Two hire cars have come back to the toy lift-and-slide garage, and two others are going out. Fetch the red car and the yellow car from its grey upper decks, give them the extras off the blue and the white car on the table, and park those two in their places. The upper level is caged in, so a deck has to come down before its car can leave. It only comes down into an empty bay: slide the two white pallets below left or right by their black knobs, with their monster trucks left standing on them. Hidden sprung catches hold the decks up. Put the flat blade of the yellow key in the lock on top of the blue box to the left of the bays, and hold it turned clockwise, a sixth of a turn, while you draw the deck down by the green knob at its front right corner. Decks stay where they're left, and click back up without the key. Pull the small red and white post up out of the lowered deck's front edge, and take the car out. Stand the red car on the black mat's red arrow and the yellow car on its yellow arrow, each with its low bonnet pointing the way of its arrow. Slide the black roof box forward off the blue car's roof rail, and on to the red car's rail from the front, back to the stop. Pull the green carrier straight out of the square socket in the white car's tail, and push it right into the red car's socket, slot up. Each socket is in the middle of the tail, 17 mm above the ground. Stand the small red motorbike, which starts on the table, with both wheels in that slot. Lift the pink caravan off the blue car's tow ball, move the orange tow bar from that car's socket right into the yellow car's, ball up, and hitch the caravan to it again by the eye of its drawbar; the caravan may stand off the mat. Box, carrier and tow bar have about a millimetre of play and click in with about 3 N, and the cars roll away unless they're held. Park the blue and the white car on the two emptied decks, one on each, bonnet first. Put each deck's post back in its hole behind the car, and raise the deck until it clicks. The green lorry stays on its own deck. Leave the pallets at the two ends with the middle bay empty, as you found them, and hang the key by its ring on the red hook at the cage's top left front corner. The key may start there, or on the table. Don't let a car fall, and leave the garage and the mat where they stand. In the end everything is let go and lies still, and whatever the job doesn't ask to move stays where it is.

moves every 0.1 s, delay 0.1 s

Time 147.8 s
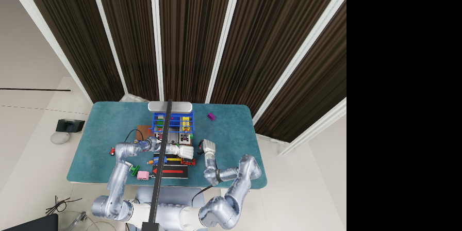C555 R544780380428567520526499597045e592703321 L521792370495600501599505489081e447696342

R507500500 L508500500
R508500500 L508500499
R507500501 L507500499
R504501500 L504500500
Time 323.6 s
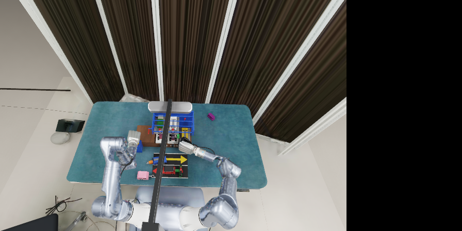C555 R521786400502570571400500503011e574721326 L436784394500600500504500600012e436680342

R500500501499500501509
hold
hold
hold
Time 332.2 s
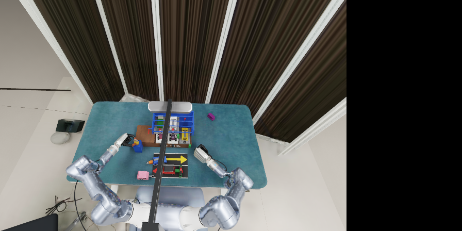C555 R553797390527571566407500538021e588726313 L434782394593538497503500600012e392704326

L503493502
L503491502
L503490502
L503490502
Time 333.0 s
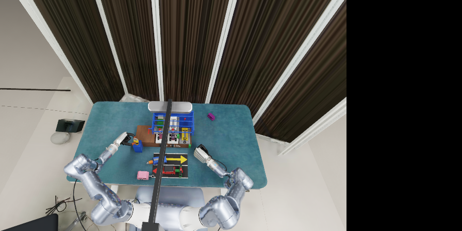C555 R553797390527571566407500538021e588726313 L435778394592538497503501600012e391700326

L503498501
L503498502
L502497502
L502497502
L503497502
L503497502
L502497502
L502498502
L503498502
L503497501
L503497501
L502498502
L502498502
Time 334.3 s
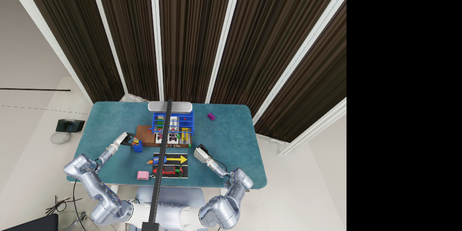C555 R553797390527571566407500538021e588726313 L435778394592538497503501600012e391700326

L503497502
L503498501
L503498501
R491487488500494502538 L517481494
R481473476500488503538 L532465487
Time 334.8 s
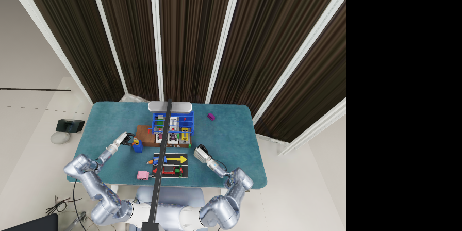C555 R553796389525571566407499536030e588725314 L435777393592538497503501600012e391698326

R472467478500486503518 L538454488501500498492
R467468485499486503505 L536454488
R467477498499490502500 L531461490500499498492
R470486507498493500500 L527467492
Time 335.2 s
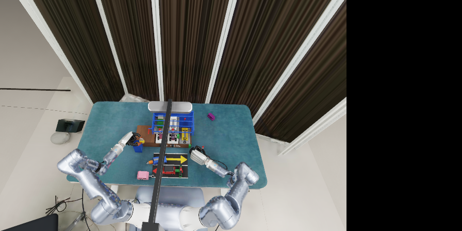C555 R541784383511572569402496519055e591715318 L449762386592538496503501600012e392684326

R471491511498495499500 L524470492
R483494507500497500500 L516480496
R483499511500496499500 L512485505
R479502517500495498500 L511487509
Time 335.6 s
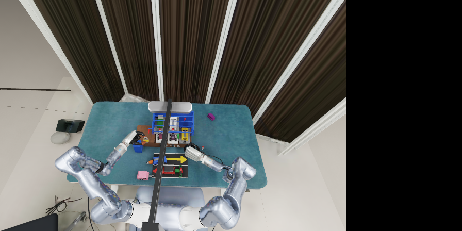C555 R532781387506573568401497513056e587710323 L456753383593537497502502600012e394676325

R476501518501495498500 L513485509
R484501511501496499500 L510490506
R489503510 L506494503
R492504511500498499500 L504496501
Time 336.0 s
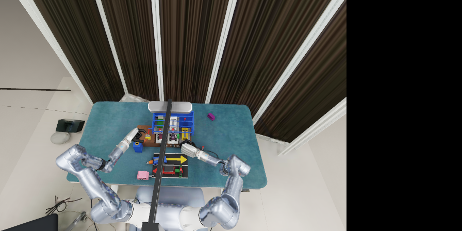C555 R525781393504572569400499507056e581711326 L459750386593537497502502600012e396673326

R492503510 L503497500
R494503509501498499500 L504497500
R495503507 L503497501
R495502505 L503497501
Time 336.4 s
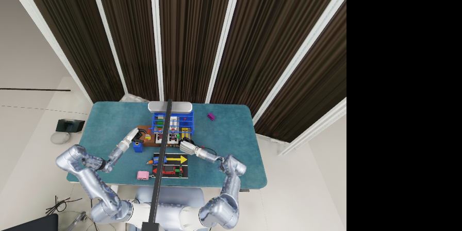C555 R523782398504572569400500506056e578713327 L459750385593537497502502600012e396673326

R494502504 L503497501
R495503505500498500500 L503497501
R495503505 L503497501
R497501502 L503497501
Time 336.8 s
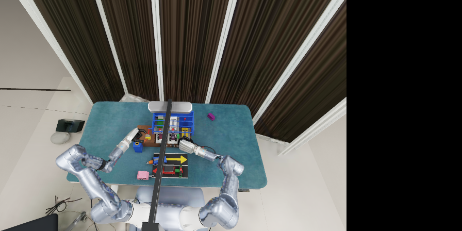C555 R522783400503572569400500505056e576715328 L459749385593537497502502600012e396673326

R497501499 L503498501
R498501499 L502498500
R498501499
R498501498
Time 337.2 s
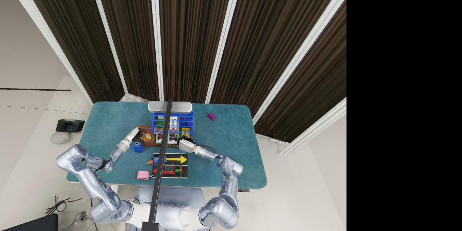C555 R521783401503572570400500504056e575716328 L460749386593537497503501600012e396673326

R499501498
R499501498
R499501498
R499501498
R499501498
R499501498
R499501499
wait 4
L500500502498499500492
L500501505496498499492
L500501509497499499492
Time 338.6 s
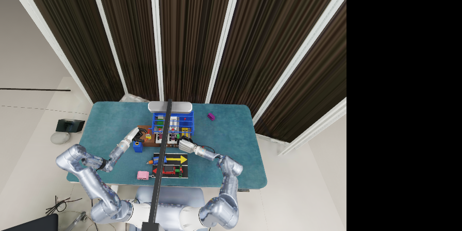C555 R521783401502572570400500504056e575716328 L460749386593536497502503600012e397672326

L499502512
L500503512
L501504510
L500503507
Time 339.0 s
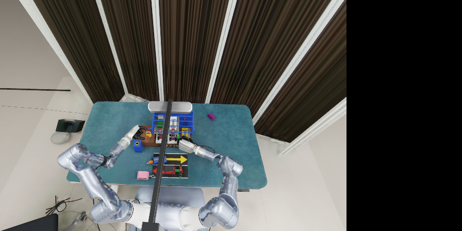C555 R521783401502572570400500504056e575716328 L460749390593536497502504600012e398672327

L500503506
L500504506
L500504506
L500503504
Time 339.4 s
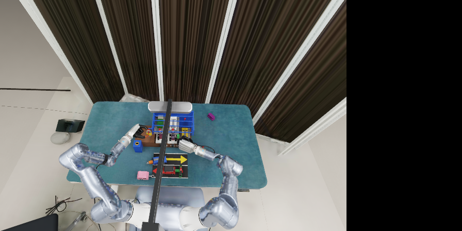C555 R521783401502572570400500504056e575716328 L460750393593536497501504600012e398673328

L500503503
L500504503
L500503501
hold
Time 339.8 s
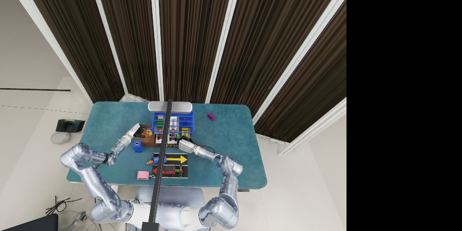C555 R521783401502572570400500504056e574717328 L460751394593536497502504600012e399674328

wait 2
R500502506 L500501500500500500521
R500504513 L499501500500500500521
R500503514 L499501500500500500512
R499502511 L499501501500500500505
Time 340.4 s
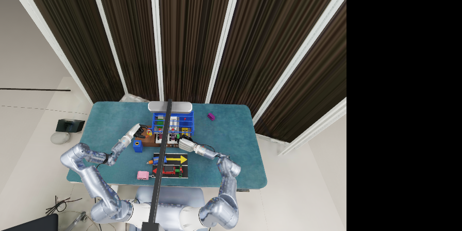C555 R521784404502573569400499504056e573719327 L461751394593536497502504600020e399674328

R499501507 L496499500
R499501504 L493498498
R499501502500500500468 L484495496
R500500500500500500468 L479493493
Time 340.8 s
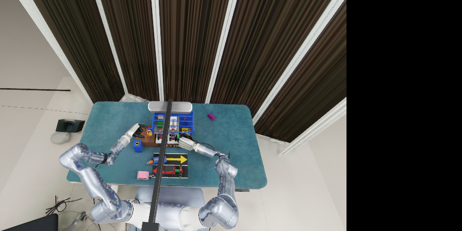C555 R521785406502572569400500504050e570723327 L459750394593536497502504600021e398674327

R500497500500500500489 L485496495
R500494500500500500492 L494501497
R501493494501500499492 L499502499
R502493489501500500492 L499502500
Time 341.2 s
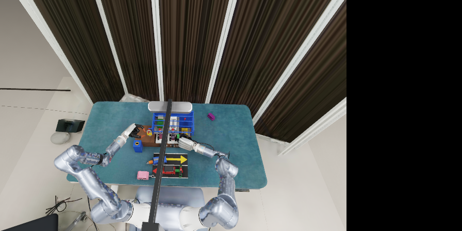C555 R521784405502572569400500503040e571721327 L454749393593536497502504600021e395672324

R501495480 L499502500
R501496474 L499501500
R502498473 L498501500
R502498478 L498501500
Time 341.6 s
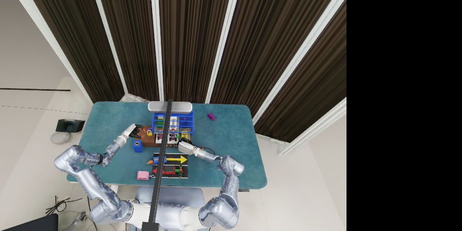C555 R520783396502571570400500502040e576714328 L454749393593536497502504600021e395672324

R502497484 L498501500
R502498492 L498501500
R502498493 L498501500
R502498493
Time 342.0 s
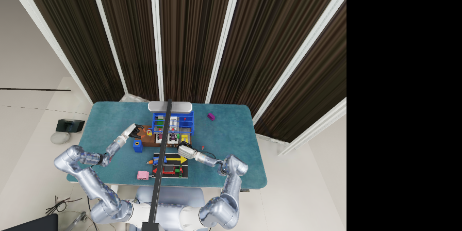C555 R520782390501572570400500502040e580712327 L454749393593536497502504600021e395672324

R501498492
R502498494
R502498494
R502498495
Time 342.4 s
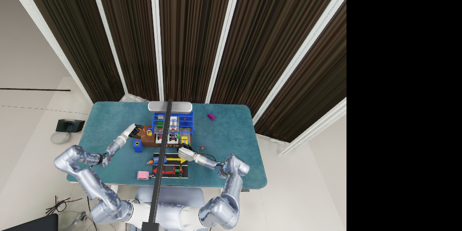C555 R520782386501572570400500502040e581711326 L454749393593536497502504600021e395672324

R502499495
R502499497
R502499499
R502499501
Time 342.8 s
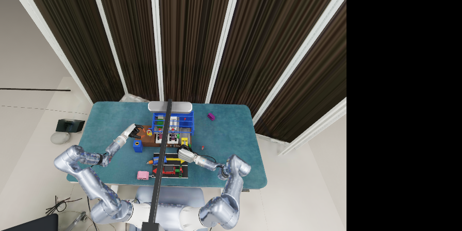C555 R520782384501572569400499502040e582710326 L454749393593536497502504600021e395672324

R502499502
R502499502
R502499502
hold
hold
